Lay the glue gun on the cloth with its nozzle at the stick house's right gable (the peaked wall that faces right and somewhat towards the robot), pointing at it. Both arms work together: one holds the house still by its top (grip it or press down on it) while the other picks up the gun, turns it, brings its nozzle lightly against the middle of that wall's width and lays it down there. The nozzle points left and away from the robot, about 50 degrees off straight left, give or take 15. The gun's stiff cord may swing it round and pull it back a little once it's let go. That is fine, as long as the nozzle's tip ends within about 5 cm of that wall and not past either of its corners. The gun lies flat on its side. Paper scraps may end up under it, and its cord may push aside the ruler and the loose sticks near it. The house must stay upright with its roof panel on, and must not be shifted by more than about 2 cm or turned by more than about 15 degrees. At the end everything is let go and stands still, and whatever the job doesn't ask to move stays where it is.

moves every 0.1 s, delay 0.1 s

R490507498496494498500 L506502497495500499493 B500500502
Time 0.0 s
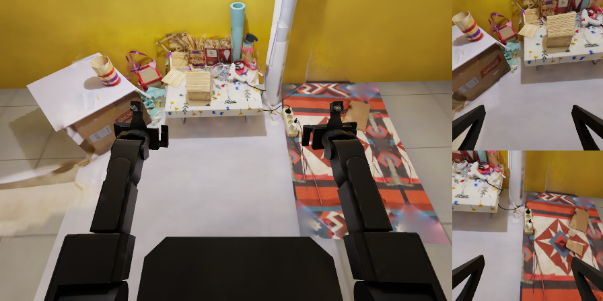C560 R571635353509555583599488497099e576609235 L432633353490555583599515502100e428608235

R482512497493487495500 L514504494490500498493
R479514497492484493490 L519499495491501498489
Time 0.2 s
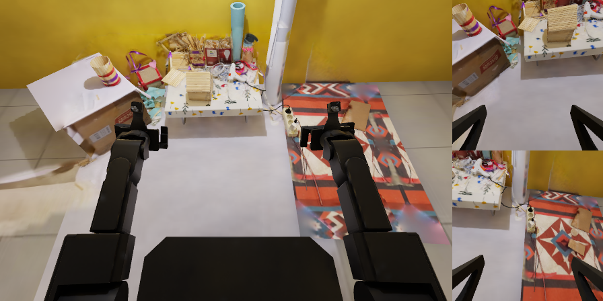C560 R566637352503558581599487506099e577609236 L432635350489563577599515502092e428608235

R485516496491485492490 L525498496492502497493
R485515498491485492491 L524497497492501497489
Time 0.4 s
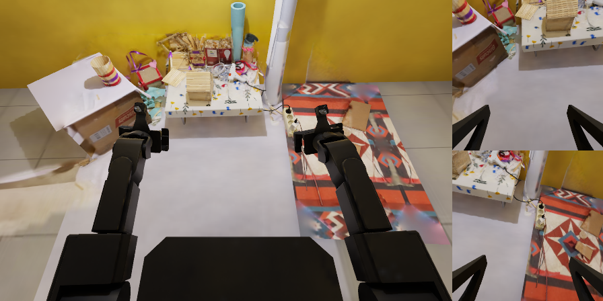C560 R561641350496564577597483519089e579608237 L436637348491569572599513500085e429609236

R483512501492485493500 L522496498492501497492
R484512502493485493492 L523496498492501497489
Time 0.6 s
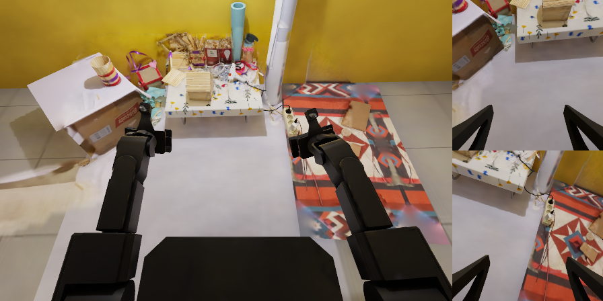C560 R556644349490569572593481531085e581607239 L439637346491574566599512500077e431609237

R485514500492486493494 L523496498491501497493
R486515499492486492492 L523497498491501497489
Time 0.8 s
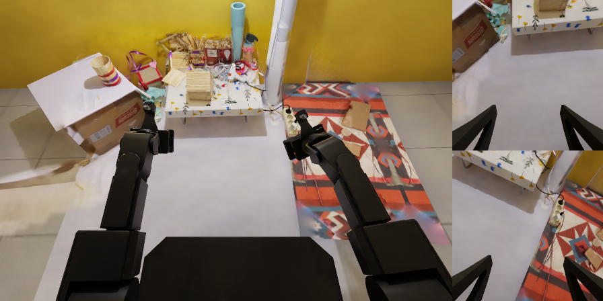C560 R551647348485574566589480542079e582606242 L442638344493580559600510499069e433609238

R484514500492485493495 L522496499492501498492
R486514500492485492493 L522498498491501498489
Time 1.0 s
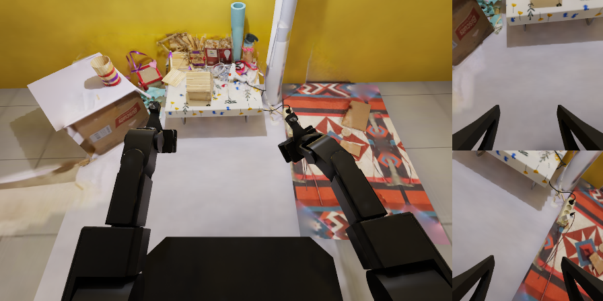C560 R545651347481578560582480553073e583605246 L445639343493585553600509499061e435609240

R487514500492485492495 L523498497491502497493
R486515499492485492492 L522498498491501497489
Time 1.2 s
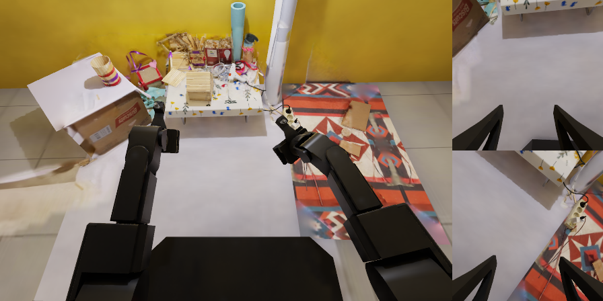C560 R540653346478582553575480563068e583604250 L448639341495589546600507498054e436610242

R487516500491486492495 L521500497490501497492
R488515500492487493492 L522500498491501497489
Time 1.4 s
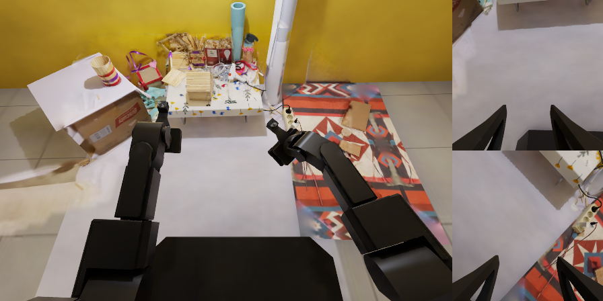C560 R537657344477587544566481572063e583603255 L451639339496592539600505498046e438610244

R488512502494489495495 L518502498493501498493
R491510501495491495500 L515504498494501499500
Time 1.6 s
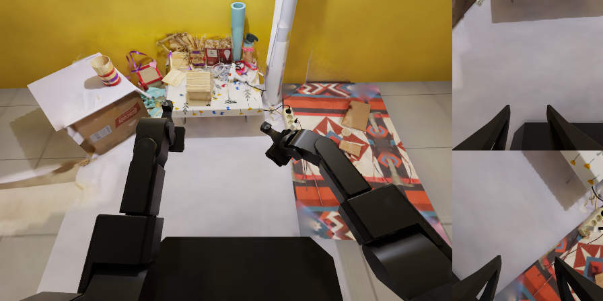C560 R534659344476589539560482578057e583601259 L454639339498594534600503498038e440610245

R494506502497495497500 L511503499496501499500
R491503502498496498495 L511501501497501499492
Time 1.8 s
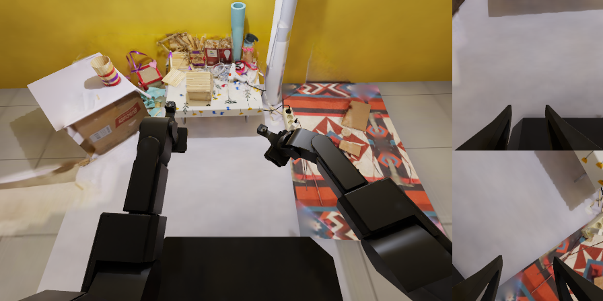C560 R534661344477591535556483581057e583601261 L455640338498595531600503498038e441610246

R490503501497495498495 L511501500496501499492e498498509
R490503503498494498500 L511501501496502499500e497498509
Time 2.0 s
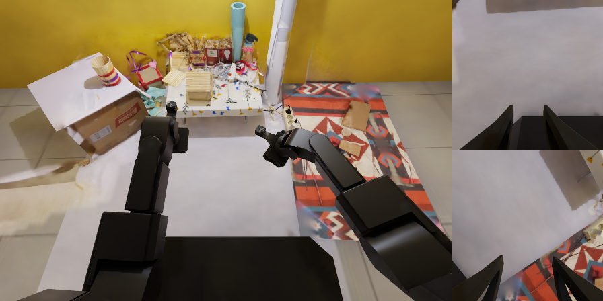C560 R532662343477592532553484583052e582600263 L457640337498596529600502499030e441609247

R491502505498495499500 L509501501497502499500
R492502503498496498500 L503501501497501499500
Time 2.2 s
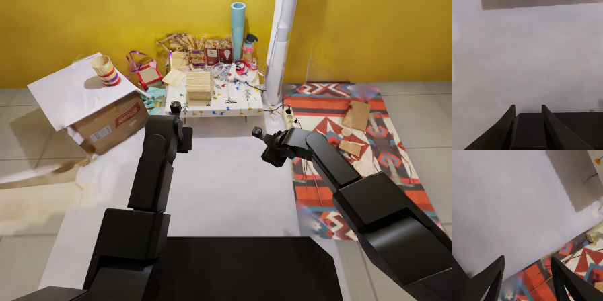C560 R531663343477593530550485585052e581600264 L459640337499596527600502497030e441609248

R491502503498496498500 L505502500497501499500
R490502502498495498500 L506501501497501499500
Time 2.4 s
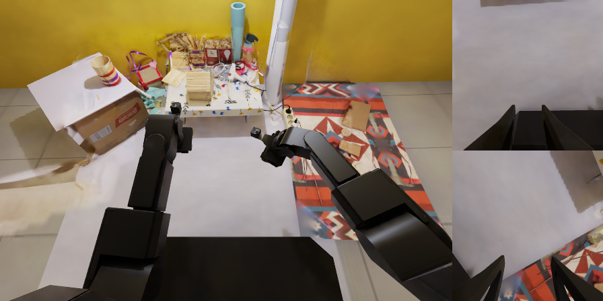C560 R530664342477593528548486587052e580599266 L459640336500597525600501497030e441609248

R494500504499497499500 L505501501
R498499505 L505500503
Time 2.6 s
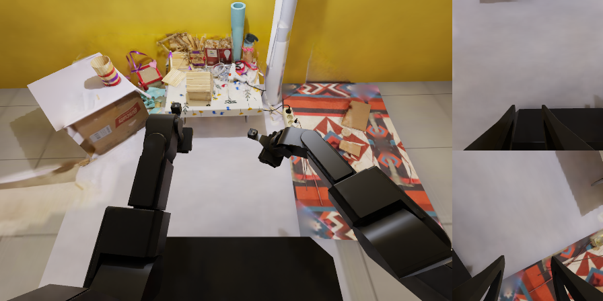C560 R529664342477594526546487588052e580599267 L459641336500597523600501497030e441609249

R498498504 L504500503e496499505
R498498504 L505500503e496499505
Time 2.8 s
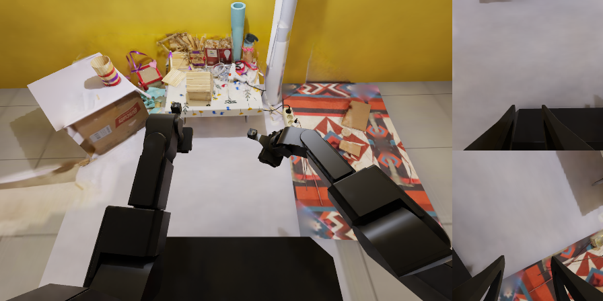C560 R529665342477594526546487588052e580599267 L460641336500597523600500497030e441609249

R498497504 L503500503
R498497504 L499501502
